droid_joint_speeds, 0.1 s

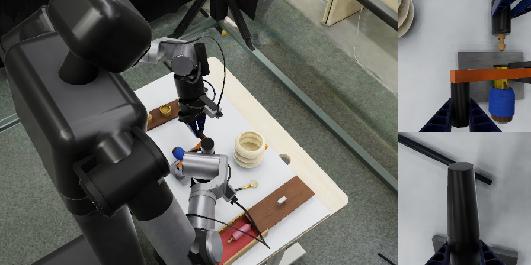R joints -17 -30 46 -102 -24 63 40, 288 -69 55, 25 21 -94, -95 -14 -28, 29. L joints -39 33 -41 -80 66 72 134, 346 61 113, -7 -45 -89, -98 -15 16, 18. Camera -134 -641 1369, 32 47 -83, 83 -56 0

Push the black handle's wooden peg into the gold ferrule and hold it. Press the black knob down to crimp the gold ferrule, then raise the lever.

[0.01, 0.10, 0.00, -0.01, 0.08, 0.06, 0.03, 1.00, 0.12, -0.02, -0.07, -0.02, -0.21, -0.25, 0.02, 1.00]
